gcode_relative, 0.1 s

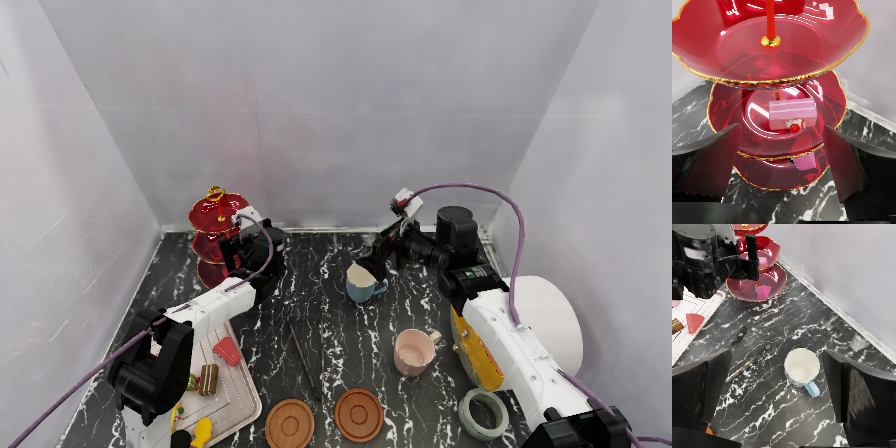R 424 -114 311, 60 77 -22, 79 -62 -1, 94. L 542 221 180, 78 61 -14, 62 -79 -2, 83. Camera -52 -33 857, 70 0 -71, 0 -100 0

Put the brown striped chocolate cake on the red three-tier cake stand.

T1 G91 G1 X0.0 Y0.0 Z0.0 A0.0 B0.0 C0.0 S94.0
T2 G91 G1 X-26.3 Y-0.5 Z3.1 A-0.7 B0.7 C-2.8 S82.6
